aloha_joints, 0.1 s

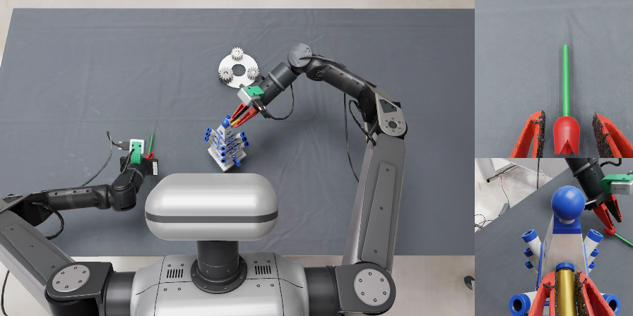R joints 32 157 -107 58 -75 -88, 429 -40 231, -53 73 -43, 81 58 0, 13. L joints 2 128 -45 89 79 -86, 399 242 46, 70 -6 -71, -9 -100 0, 31. Camera 30 -19 1142, 31 -2 -95, -3 -100 1
[0.031, 2.234, -0.791, 1.549, 1.377, -1.508, 0.32, 0.553, 2.748, -1.867, 1.004, -1.301, -1.540, 0.13]

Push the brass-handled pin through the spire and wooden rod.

[0.031, 2.263, -0.851, 1.541, 1.346, -1.507, 0.31, 0.553, 2.748, -1.867, 1.005, -1.301, -1.539, 0.27]
